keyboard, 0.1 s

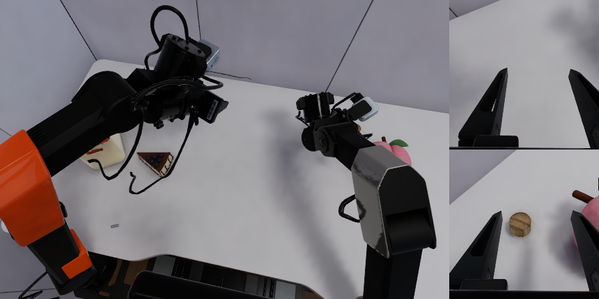R 359 580 363, 83 38 41, 44 2 -90, 61. L -23 442 349, 44 68 59, 81 0 -59, 59. Camera 668, 0 89 45, 100 0 0

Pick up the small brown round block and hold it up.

R> d1 f3 w2 e1 x1 L> x1
